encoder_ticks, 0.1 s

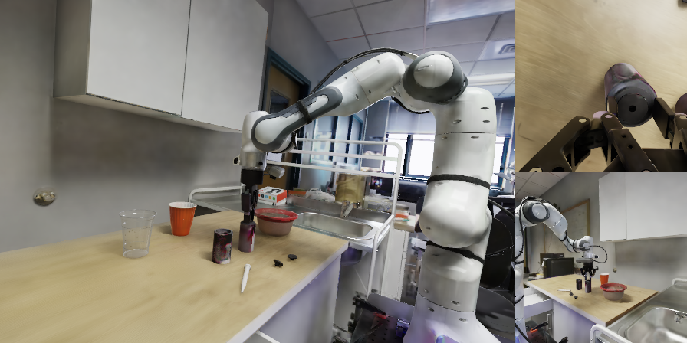R joints -16 3 22 -121 -1 123 -13, 539 65 258, -2 1 -100, -35 94 2, 41. Camera 85 741 464, 54 -84 -6, -83 -54 9
1872,2079,2302,668,2032,3443,1905,41

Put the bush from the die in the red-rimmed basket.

1872,2081,2303,661,2022,3461,1913,1
